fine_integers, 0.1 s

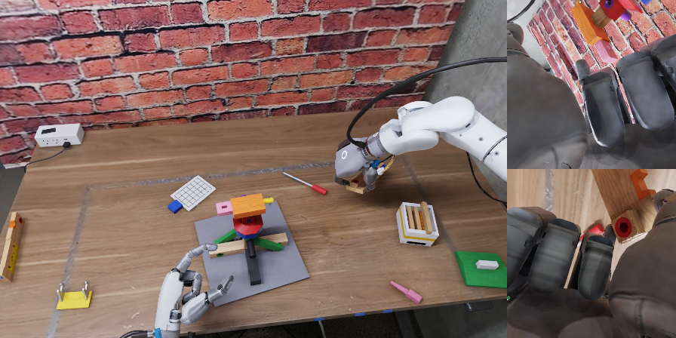R 576 -303 125, 15 -52 -84, -68 -67 29, 45, tips -62 -138 232, -59 -195 233, -26 -147 133, -5 -150 127, 11 -158 120. L 360 84 199, 33 -94 -1, 94 33 7, 60, tips -81 134 218, -80 206 218, -34 149 119, -14 153 120, 4 157 115. Camera 41 66 873, 64 -10 -76, -15 -99 0
57643,-30315,12453,24799,-9325,4561,4523,-6187,-13823,23197,-5925,-19459,23260,-2616,-14718,13251,-511,-14996,12700,1138,-15818,12043,35990,8357,19944,10009,13183,-8997,5996,-8055,13383,21824,-8025,20614,21824,-3383,14930,11938,-1433,15310,11953,383,15708,11472

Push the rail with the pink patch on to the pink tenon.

56631,-27876,13728,24736,-10110,3774,0,-6186,-13822,23197,-5920,-19450,23259,-2619,-14723,13244,-507,-14988,12710,1136,-15824,12038,35808,7072,20564,9233,13213,-8375,6090,-8056,13383,21824,-8025,20614,21824,-3378,14919,11953,-1433,15310,11953,380,15719,11459
